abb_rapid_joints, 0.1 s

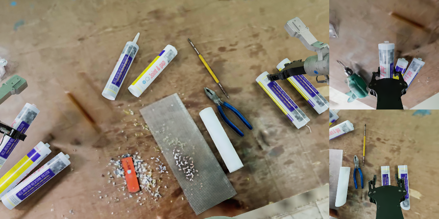R joints 55 69 -51 -80 54 63 32, 517 -406 120, 41 24 -88, 36 -93 -9, 70. L joints -101 47 127 -51 -50 40 -62, 517 439 85, 8 -9 -99, -65 -76 1, 46. Camera 125 61 1048, 35 -8 -93, -23 -97 0
T_ROB_R: MoveAbsJ [54.6,68.9,-50.7,-79.6,54.3,63.5,32.4], vmax, fine, tool0;
T_ROB_R: g_MoveTo 69.9;
T_ROB_L: MoveAbsJ [-100.9,46.7,126.5,-51.2,-49.8,40.4,-61.9], vmax, fine, tool0;
T_ROB_L: g_MoveTo 45.5;

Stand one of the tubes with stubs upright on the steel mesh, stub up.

T_ROB_R: g_MoveTo 70.3;
T_ROB_L: MoveAbsJ [-108.1,54.5,124.5,-58.5,-51.0,36.4,-65.7], vmax, fine, tool0;
T_ROB_L: g_MoveTo 34.1;
